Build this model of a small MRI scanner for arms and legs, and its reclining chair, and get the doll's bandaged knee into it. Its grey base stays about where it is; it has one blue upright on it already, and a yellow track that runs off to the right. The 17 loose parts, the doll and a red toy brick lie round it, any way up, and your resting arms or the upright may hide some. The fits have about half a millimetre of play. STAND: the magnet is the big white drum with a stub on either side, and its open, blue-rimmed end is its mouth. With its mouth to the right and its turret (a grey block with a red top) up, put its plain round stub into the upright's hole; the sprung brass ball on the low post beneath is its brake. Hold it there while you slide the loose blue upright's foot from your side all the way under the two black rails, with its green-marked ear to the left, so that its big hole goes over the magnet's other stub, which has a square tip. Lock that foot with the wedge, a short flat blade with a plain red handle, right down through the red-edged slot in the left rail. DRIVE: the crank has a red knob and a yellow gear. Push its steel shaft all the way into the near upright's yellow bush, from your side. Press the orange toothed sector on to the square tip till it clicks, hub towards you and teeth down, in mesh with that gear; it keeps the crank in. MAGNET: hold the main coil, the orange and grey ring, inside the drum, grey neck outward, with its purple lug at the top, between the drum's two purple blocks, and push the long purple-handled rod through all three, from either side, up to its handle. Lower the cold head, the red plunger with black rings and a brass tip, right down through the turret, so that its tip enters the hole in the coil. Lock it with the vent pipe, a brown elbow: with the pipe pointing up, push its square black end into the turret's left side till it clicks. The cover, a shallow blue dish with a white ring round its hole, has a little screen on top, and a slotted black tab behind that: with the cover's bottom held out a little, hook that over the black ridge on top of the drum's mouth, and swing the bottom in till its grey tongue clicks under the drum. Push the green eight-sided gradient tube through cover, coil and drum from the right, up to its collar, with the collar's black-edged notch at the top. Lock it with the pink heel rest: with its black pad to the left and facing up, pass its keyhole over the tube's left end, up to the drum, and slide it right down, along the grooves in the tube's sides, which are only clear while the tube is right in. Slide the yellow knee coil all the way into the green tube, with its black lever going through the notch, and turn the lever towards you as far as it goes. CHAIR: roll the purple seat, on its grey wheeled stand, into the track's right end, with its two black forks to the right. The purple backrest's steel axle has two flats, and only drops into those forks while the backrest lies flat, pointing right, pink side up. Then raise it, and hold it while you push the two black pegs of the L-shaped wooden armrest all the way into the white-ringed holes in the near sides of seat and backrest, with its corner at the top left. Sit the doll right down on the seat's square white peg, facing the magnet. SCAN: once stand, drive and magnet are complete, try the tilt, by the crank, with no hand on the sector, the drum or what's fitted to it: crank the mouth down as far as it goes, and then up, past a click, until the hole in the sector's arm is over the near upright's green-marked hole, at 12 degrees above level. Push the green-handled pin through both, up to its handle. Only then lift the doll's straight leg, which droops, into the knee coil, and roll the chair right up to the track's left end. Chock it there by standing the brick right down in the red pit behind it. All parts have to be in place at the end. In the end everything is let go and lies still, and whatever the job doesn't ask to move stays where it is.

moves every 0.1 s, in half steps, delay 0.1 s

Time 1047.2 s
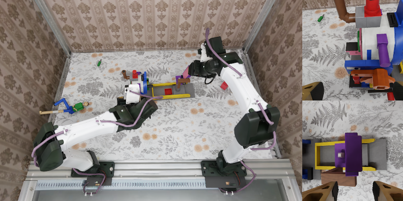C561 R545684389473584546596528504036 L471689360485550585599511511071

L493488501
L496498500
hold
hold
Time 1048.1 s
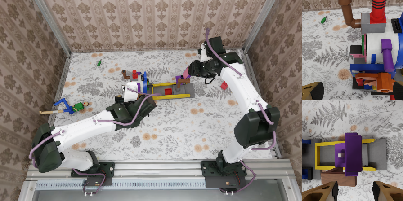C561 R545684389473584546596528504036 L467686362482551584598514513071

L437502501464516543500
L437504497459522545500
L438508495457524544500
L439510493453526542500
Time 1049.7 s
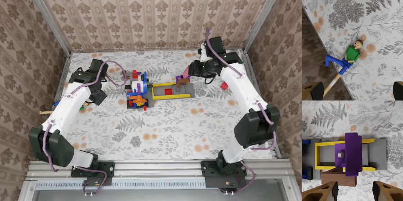C561 R545684389473584546596528504036 L422690367464587534572549450071

L453576511442544497500
L472562507454538494500
L475564510458536491500
L472570511459536489500
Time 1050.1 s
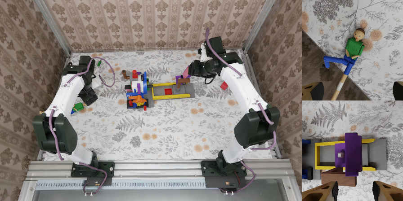C561 R545684389473584546596528504036 L412698369466592518563536432071

L471568510461532488500
L471574510462530486500
L479570512466530484500
L482566514470528484500
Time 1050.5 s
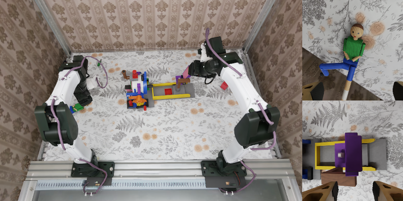C561 R545684389473584546596528504036 L404706371470595506557523421071

L487562509472524484500
L492556507476522484500
L497548507480518486500
L501546503482516487500
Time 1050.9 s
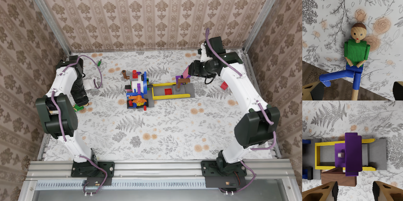C561 R545684389473584546596528504036 L399712374474597498551512415071

L504542502484514488500
L504542500485512486500
L504542502485510486500
L503542499485510486500
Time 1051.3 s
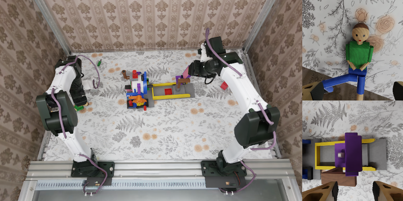C561 R545684389473584546596528504036 L397715375476597496548508412071

L505542498484510488500
L509536495485508489500
L512532494487508490500
L515530492487506490500
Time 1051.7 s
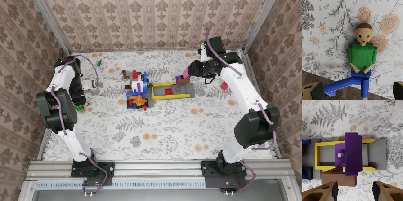C561 R545684389473584546596528504036 L396716376477597494546506411071

L513530491487506490500
L513528491489504490500
L514530489487504490500
L511526490489504490500
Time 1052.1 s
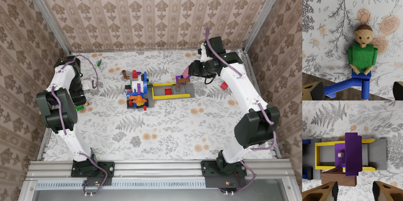C561 R545684389473584546596528504036 L397717376478597494545504411071

L510518489492502494500
L507506490495502497500
L504502491
L502502492
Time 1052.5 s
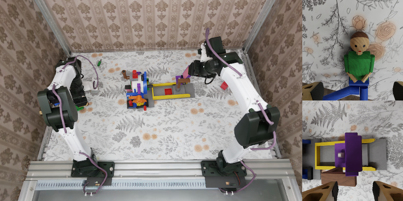C561 R545684389473584546596528504036 L398720376481598491544500410071

L501502494
L503502495
L502502496
L502502496
L502502496
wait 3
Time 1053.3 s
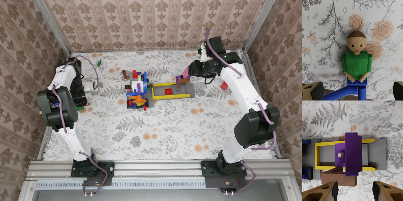C561 R545684389473584546596528504036 L398720375481598490544499410071

hold
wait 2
L495516497
L491532496
L489542499
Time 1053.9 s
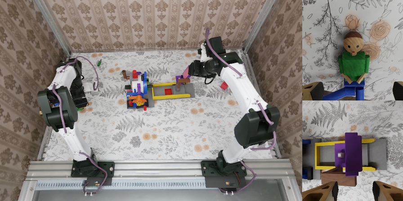C561 R545684389473584546596528504036 L398721373481597488544497410071

L486542511506500501500
L483530521510500502500
L483530521510500502500
L484532519508500502500
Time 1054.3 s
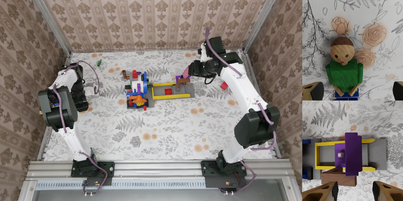C561 R545684389473584546596528504036 L398726371482597486544495410071

L485532517506500501500
L485526517506500501500
L485524517508500502500
L488524516508502502500
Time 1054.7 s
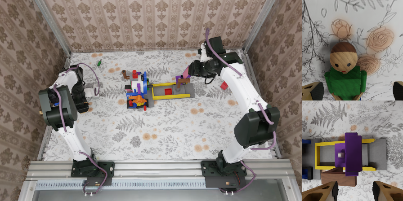C561 R545684389473584546596528504036 L397730371482597487544496410071

L486526515506502501500
L485524517506500501500
L487522518506500501500
L489518515506500501500
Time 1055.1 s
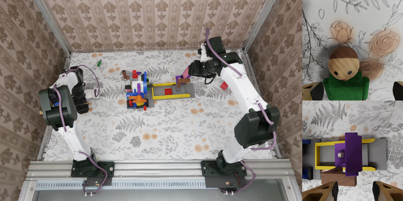C561 R545684389473584546596528504036 L397732371482597487544496410071

L491512514
L491510514
L490508515
L490508515
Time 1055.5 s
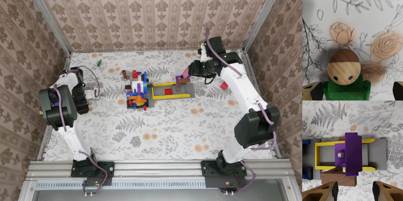C561 R545684389473584546596528504036 L396733371482598488544497410071

L492506512
L496504509
L499502506
hold
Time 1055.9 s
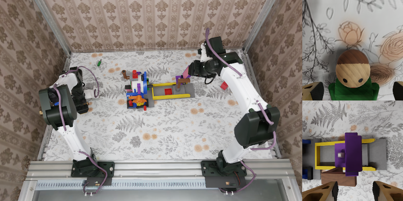C561 R545684389473584546596528504036 L395734373481598489544499410071

hold
hold
hold
L500498500500500500460
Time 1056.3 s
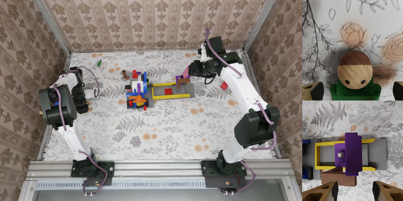C561 R545684389473584546596528504036 L395735373481598490544499410071

L500498500500500500460
L500498500500500500460
L500498500500500500460
L500498500500500500460
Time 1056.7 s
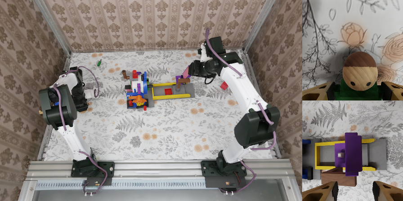C561 R545684389473584546596528504036 L395735373481598490544499410047

L500498500500500500460
L500498500
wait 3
R521502483501500498500 L500476500
R540504466501502494500 L501452498
R560506444502502492500 L507444499
R572498432502502490500 L513440502503500499490
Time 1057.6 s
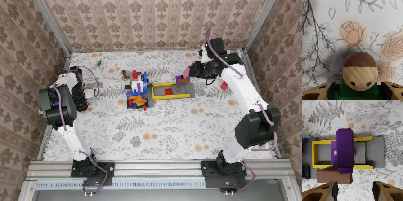C561 R548686387474585545596528503036 L395733373482598489544498410047

R571492430505500489500 L519442498504500497490
R570494431505498489500 L523440498506500496490
R569506429502496487500 L524434500509500495490
R570510427500496487500 L527430504511500496490
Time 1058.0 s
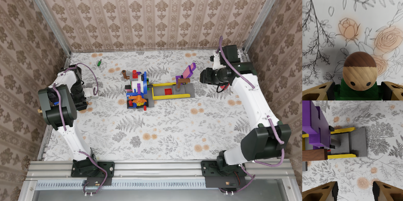C561 R560684377479585548597523501036 L396730372484598487544495410047

R548510445500494491500 L524438505510500498490
R544508444500494491500 L529438505511498496490
R549510439500494491500 L532436502512498494490
R558512428498496490500 L537428502513496495490
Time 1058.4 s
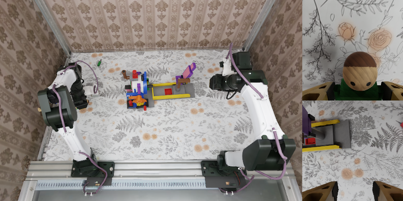C561 R569685370485586549598518499036 L399727373486598488543496410047

R541508442499494493500 L530432503512496497490
R536508442500492496500 L536426504514496493490
R541512437498490495500 L543420503513496491490
R550514431498492495500 L551414500514496489490
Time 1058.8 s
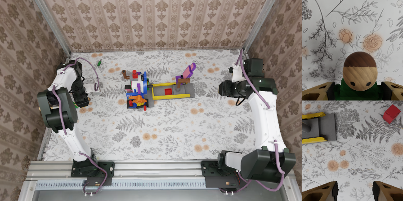C561 R579685362490586550599513498036 L402722373489599491544497410047

R542510434499492493500 L562402501517496488490
R531512439500488496500 L568398497518496484490
R524514445499488497500 L569398495517494484490
R510514460498488499500 L572398492518494482490
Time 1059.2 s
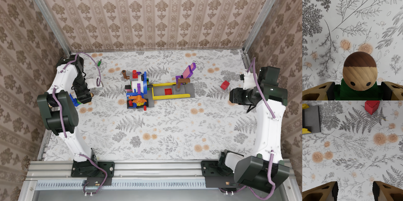C561 R589685354495586550600508496036 L410712375495600497544499410047

R494512475497488501500 L577400492518494482490
R485510486498488504500 L578402490517494479490
R485510489500492504500 L580400489517494479490
R485508489500494504500 L580400489517492477490
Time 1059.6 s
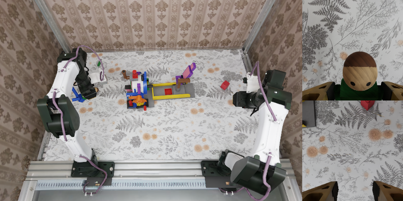C561 R591685351495587549600507498036 L419702376503600503544501410047

R487508490500496504500 L579402487517492477490
R489506490 L582402486520492476490
R494502495 L582402486520492476490
R497502496 L581406488520494476490
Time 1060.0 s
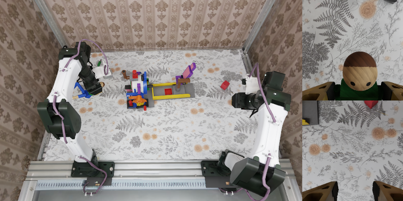C561 R590686350493587549600508500036 L430692377511599509546503411047

L582406490521494475490
L583406488521492475490
L583406488522492473490
L585404489523492471490
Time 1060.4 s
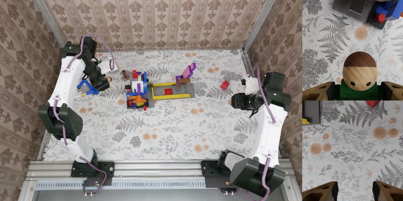C561 R589687350492587549600509501036 L441683377520597515547504412047

L585402489523492471490
L584402491523492471490
L588404491525492470490
L588404491526492468490
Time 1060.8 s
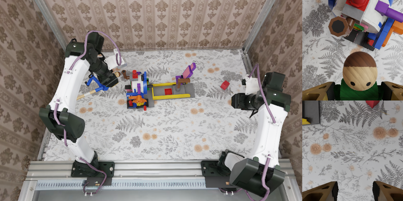C561 R589687350492587550600509500036 L453675377529593521549505413047

L586404492526492468490
L587394504532492464490
L590390507535492463490
L579398506532494466490
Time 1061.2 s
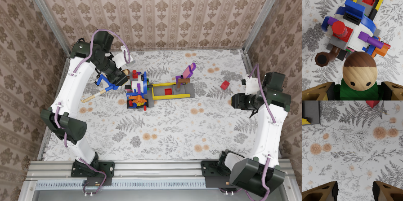C561 R589687350492587549600509500036 L465669376536590525551503414047

L581394507534494465490
L582390508535494463490
L578396508532494464490
L575394509534494465490
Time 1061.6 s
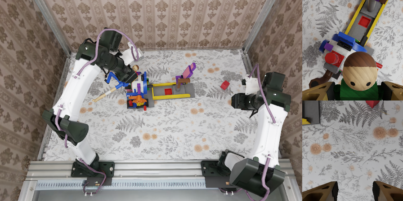C561 R589687350492587549600509500036 L476663376544584531553504415047

L567396512534492465490
L563400512532492469490
L554404512532492471490
L544408514531492473490
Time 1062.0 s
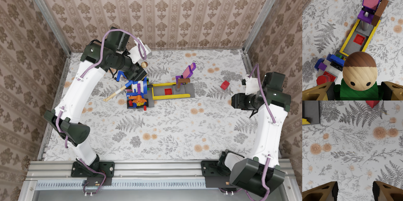C561 R589687350492587549600509500036 L485658375551578536554503416047

L537416515529492476490
L533420515526492477490
L531422515528492478490
L530424516526494477490
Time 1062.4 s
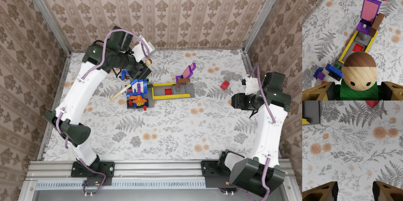C561 R589687350492587549600509500036 L490655376554574539555504417047

L529428514526494479490
L529428514526494479490
L525430512525494481490
L521434512524494483490
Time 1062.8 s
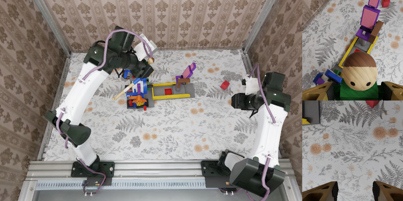C561 R589687350492587549600509500036 L492653376556572541556504417047

L516436512523494484490
L514438513521496483490
L513438510521496483490
L513438510521496483490
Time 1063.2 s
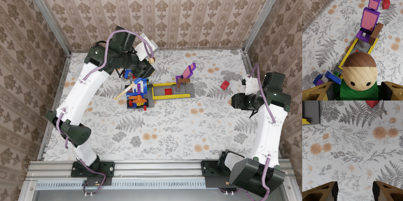C561 R589687350492587549600509500036 L493652376556571542557504418047

L511440510520496485490
L508446506518498486490
L503458504513498491490
L498472499510500494490
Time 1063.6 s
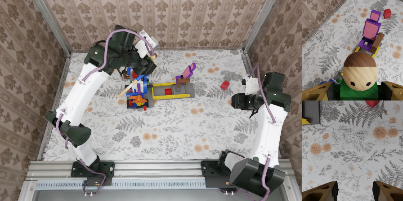C561 R589687350492587549600509500036 L495648378559566547558507419047

L496482498506500496490
L499492497
L500504500
L500512500
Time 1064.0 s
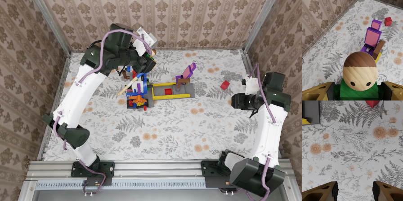C561 R589687350492587549600509500036 L494643378561562550558509419047

L502514501
L502514501
L502512501
L500514500
L502512501
L500510500
L500504500
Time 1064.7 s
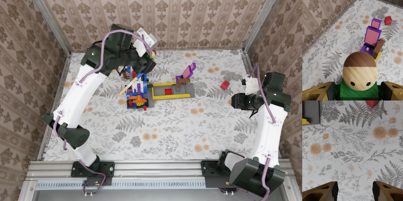C561 R589687350492587549600509500036 L494644378560562550558508419047

hold
L528490502503500495490
L556478502509498486490
L569470504511498481490
L580464514515496478490
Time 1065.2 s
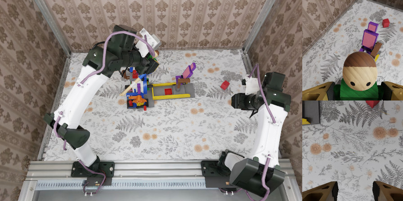C561 R589687350492587549600509500036 L499643376563560550557509418047

L582468523514492476490
L586474528514490476490
L594480531515490474490
L595482532516490472490
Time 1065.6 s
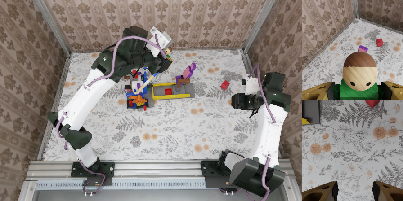C561 R589687350492587549600509500036 L511637375569548554558509419047

L593486533516490472490
L597490533516490470490
L600492532516488470490
L596494530516490470490
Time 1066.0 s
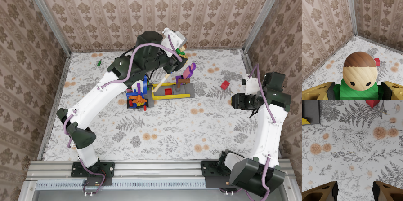C561 R589687350492587549600509500036 L525634375573534559560508420047

L589500531516490472490
L581504534514492476490
L559518548509500491490
L539532558503508508490
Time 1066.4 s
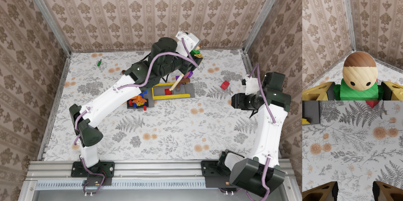C561 R589687350492587549600509500036 L539635377576522562562507422047

L522544561500518520490
L508554557498528528490
L499578548494534532490
L500600538488538534490
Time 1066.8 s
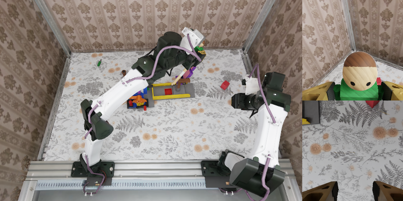C561 R589687350492587549600509500036 L541638385578526557557511418047

L501614525485540533490
L500614520484540530490
L495604515484538525490
L491590514484536519490
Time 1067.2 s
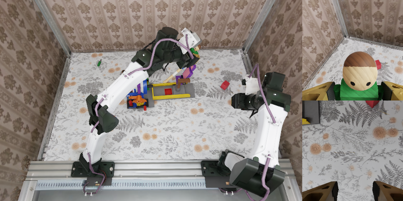C561 R589687350492587549600509500036 L540651391581540544542513410047

L489582510486534515490
L487578509485532513490
L487576509484530510490
L485572508485528508490
